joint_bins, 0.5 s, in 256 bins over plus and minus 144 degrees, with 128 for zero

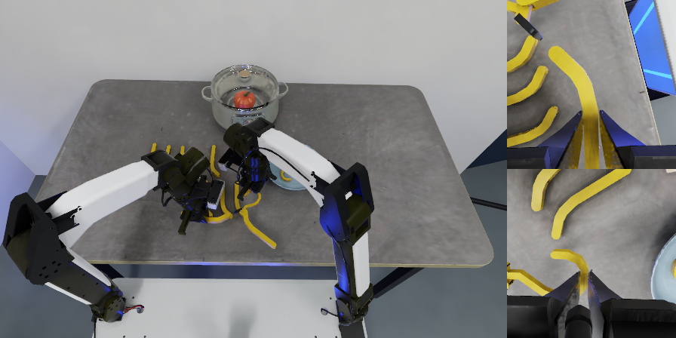R joints 41 112 101 -77 2 -17, 293 -62 110, -1 -2 -100, 86 -51 0, 6. L joints -40 89 68 -61 13 64, 207 76 107, -7 -27 -96, -97 26 0, 12. Camera -151 -42 852, 57 -1 -82, 0 -100 2

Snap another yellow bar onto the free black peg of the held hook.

128 128 128 128 128 128 0 127 131 130 129 128 127 0
